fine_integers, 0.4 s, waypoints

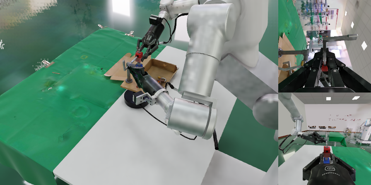R 365 -9 292, -5 94 -33, 100 6 2, 30. L 347 107 319, 89 -46 0, -2 -2 100, 7. Camera -159 901 1033, 37 -63 -68, -86 -50 0
36534,-927,29231,-13960,-14981,-10107,2973,34676,10710,31862,14056,8356,8738,671

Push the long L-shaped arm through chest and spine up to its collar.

36588,-863,29242,-13937,-14978,-10110,1598,34560,9716,32062,13964,8475,8713,0
